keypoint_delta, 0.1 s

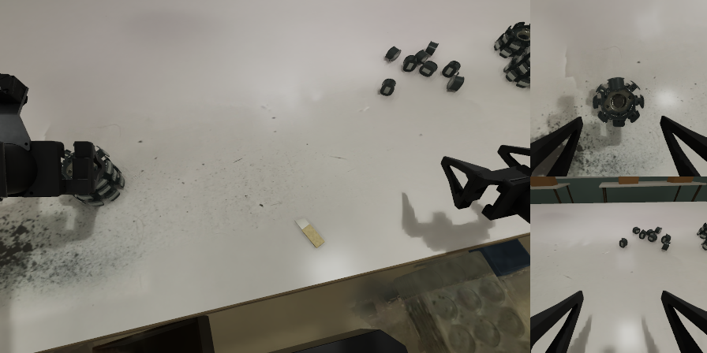R 333 348 225, -20 38 90, 98 0 22, 99. L -298 345 204, -7 85 53, 100 5 5, 99. Camera 460, 1 88 48, 100 -1 0

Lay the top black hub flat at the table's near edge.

L499499499493500501502499500
